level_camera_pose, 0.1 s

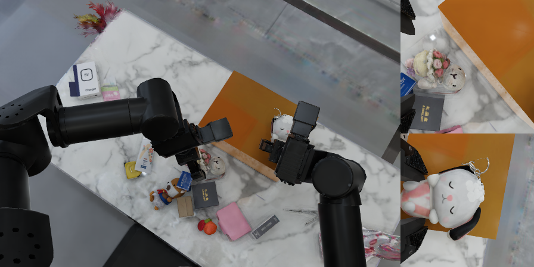R 222 962 239, 10 94 34, 94 2 -34, 49. L -11 1008 232, 20 98 6, 30 0 -95, 82. Camera 1122, 0 96 28, 100 0 0
R555741310510594534594502466049 L497752308520598506530500405082

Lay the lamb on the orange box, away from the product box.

R556742311512594531591501460042 L497752308520598506530500404082
